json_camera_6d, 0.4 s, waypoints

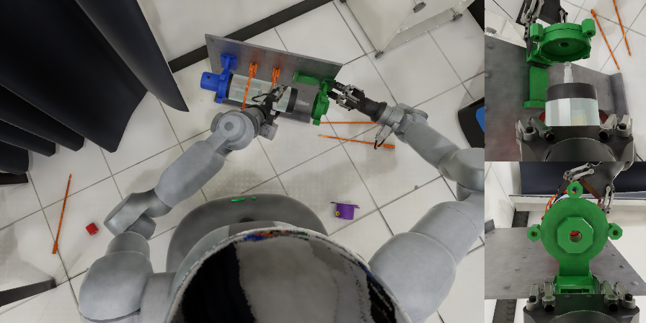R 271 -242 1012, -88 -47 9, 0 -19 -98, 54. L 131 -201 1010, 51 -43 75, -19 79 58, 81. Camera 1268, 0 -18 -98
{"right": {"position": [0.271, -0.242, 1.012], "rotation": [-0.479, 0.862, -0.167, 0.000, -0.191, -0.982], "gripper": 0.054}, "left": {"position": [0.131, -0.201, 1.010], "rotation": [0.841, 0.438, -0.318, -0.190, 0.789, 0.585], "gripper": 0.081}}

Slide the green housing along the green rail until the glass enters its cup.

{"right": {"position": [0.268, -0.242, 1.009], "rotation": [-0.479, 0.864, -0.153, 0.000, -0.174, -0.985], "gripper": 0.014}, "left": {"position": [0.131, -0.201, 1.007], "rotation": [0.839, 0.437, -0.324, -0.185, 0.789, 0.586], "gripper": 0.041}}
